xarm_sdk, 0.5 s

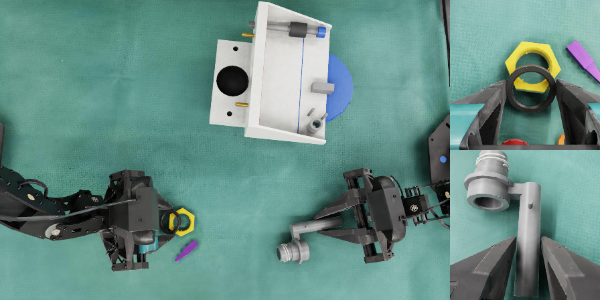R -113 -180 16, -19 82 -54, 98 20 -4, 17. L -113 85 19, 2 -68 -73, -99 -10 6, 41. Camera -143 22 801, 20 -4 -98, 2 -100 4
right.set_servo_cartesian([-112.5, -180.2, 16.0, -176.3, -57.3, 98.4])
right.set_gripper_position(204)
left.set_servo_cartesian([-112.8, 85.2, 18.9, 175.5, -42.6, -81.3])
left.set_gripper_position(498)

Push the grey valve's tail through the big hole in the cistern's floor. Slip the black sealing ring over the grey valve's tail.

right.set_servo_cartesian([-111.2, -176.6, 53.6, -176.2, -57.5, 97.7])
right.set_gripper_position(0)
left.set_servo_cartesian([-110.1, 84.2, 63.9, 175.6, -43.9, -82.1])
left.set_gripper_position(0)
